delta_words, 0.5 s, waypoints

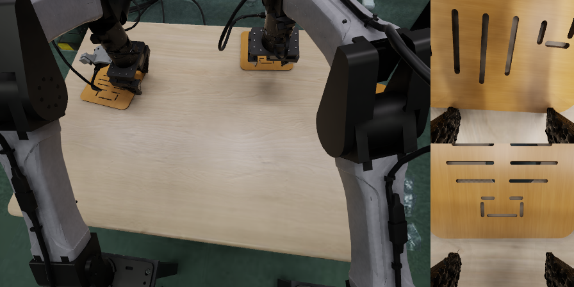R 108 501 455, 1 97 25, 100 0 -6, 65. L -225 532 432, 5 100 6, 18 -6 98, 67. Camera 547, -5 91 42, 100 5 0

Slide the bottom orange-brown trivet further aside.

R right 0 tipaway 0 close 1 L left 31 down 8 away 2 tipnear 2 ccw 4 tipleft 2 close 1
